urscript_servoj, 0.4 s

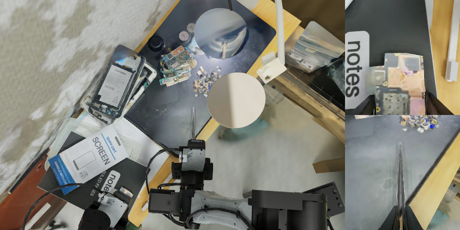R joints 68 114 53 -30 61 85, 249 -89 25, 81 -33 -48, -34 -94 8, 7. L joints -46 51 19 -24 1 1, 158 146 46, 38 -41 -83, -73 -68 0, 47. Camera 178 -8 960, 17 -6 -98, -31 -95 0
servoj([1.1824, 1.9836, 0.9293, -0.5191, 1.0657, 1.4817]) # right
rq_move(236) # right
servoj([-0.7964, 0.8871, 0.3280, -0.4199, 0.0122, 0.0223]) # left
rq_move(133) # left

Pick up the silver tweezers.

servoj([1.1900, 1.7749, 0.7801, -0.3082, 1.0369, 1.1648]) # right
rq_move(255) # right
servoj([-0.7896, 0.8737, 0.3360, -0.4283, 0.0225, 0.0318]) # left
rq_move(57) # left
